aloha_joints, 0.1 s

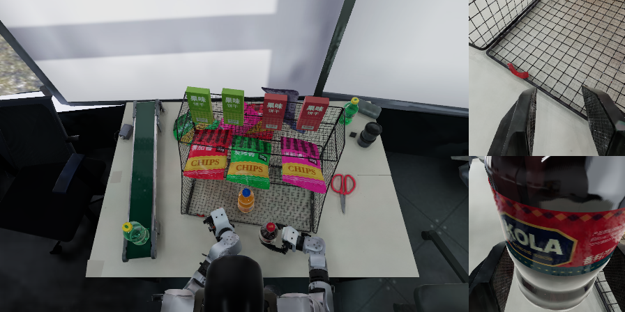R joints -10 -30 3 22 19 -17 75, 240 -100 76, 29 93 -22, 95 -30 -1, 61. L joints -19 -2 -28 -1 -36 27 72, 314 86 51, 70 40 -59, 45 -89 -6, 34. Camera -4 -15 1108, 48 3 -88, 2 -100 -2
[-0.328, -0.031, -0.488, -0.012, -0.636, 0.465, 1.265, 0.41, -0.181, -0.521, 0.047, 0.393, 0.324, -0.292, 1.304, 0.73]

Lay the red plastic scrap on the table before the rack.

[-0.351, -0.039, -0.472, 0.031, -0.667, 0.435, 1.309, 0.39, -0.181, -0.521, 0.047, 0.393, 0.324, -0.292, 1.304, 0.25]
